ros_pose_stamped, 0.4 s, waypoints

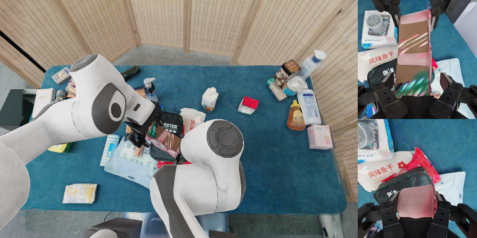R 367 -4 194, 11 23 -97, -91 41 0, 52. L 409 98 208, -17 -37 -91, -91 41 0, 76. Camera 230 -16 840, 36 6 -93, 12 -99 -1
right_pose: {position: {x: 0.3665, y: -0.0045, z: 0.1944}, orientation: {x: -0.536, y: 0.834, z: 0.069, w: 0.111}}
right_gripper: {position: 0.0523}
left_pose: {position: {x: 0.4088, y: 0.0982, z: 0.2082}, orientation: {x: 0.533, y: -0.819, z: 0.113, w: 0.177}}
left_gripper: {position: 0.0765}

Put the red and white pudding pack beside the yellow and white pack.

right_pose: {position: {x: 0.3667, y: -0.0039, z: 0.1939}, orientation: {x: -0.536, y: 0.834, z: 0.069, w: 0.110}}
right_gripper: {position: 0.0124}
left_pose: {position: {x: 0.4132, y: 0.0924, z: 0.2027}, orientation: {x: 0.526, y: -0.823, z: 0.116, w: 0.180}}
left_gripper: {position: 0.0324}
